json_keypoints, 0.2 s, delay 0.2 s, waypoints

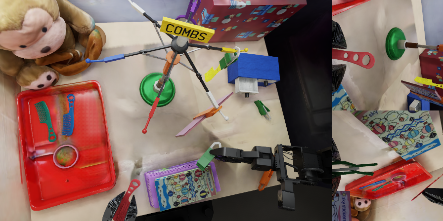R 260 -103 158, 24 87 -42, 36 33 88, 19. L 185 177 170, 72 -48 -51, -50 -86 10, 22. Camera 325 142 731, 16 -19 -97, -15 -97 17
{"right": {"points": [230.4, -207.8, 208.6, 252.8, -109.5, 140.7, 266.5, -96.8, 174.6]}, "left": {"points": [99.3, 234.0, 230.8, 174.5, 158.7, 171.5, 195.6, 194.6, 167.6]}}

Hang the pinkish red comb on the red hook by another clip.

{"right": {"points": [256.3, -128.5, 219.8, 274.2, -17.0, 178.0, 273.1, -11.5, 197.2]}, "left": {"points": [100.7, 218.6, 218.8, 179.0, 152.2, 155.9, 190.1, 168.9, 155.2]}}
